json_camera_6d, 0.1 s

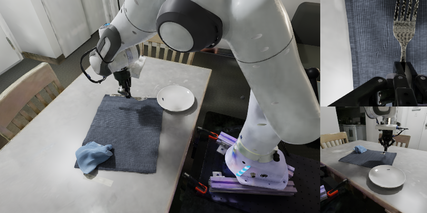R -156 -55 961, 10 70 70, -17 71 -68, 8. Camera 741, 0 -69 -72
{"arm": {"position": [-0.156, -0.055, 0.961], "rotation": [0.979, 0.053, -0.195, -0.175, 0.707, -0.685], "gripper": 0.008}}

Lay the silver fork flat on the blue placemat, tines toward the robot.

{"arm": {"position": [-0.176, -0.031, 0.990], "rotation": [0.960, 0.109, -0.257, -0.258, 0.697, -0.669], "gripper": 0.000}}
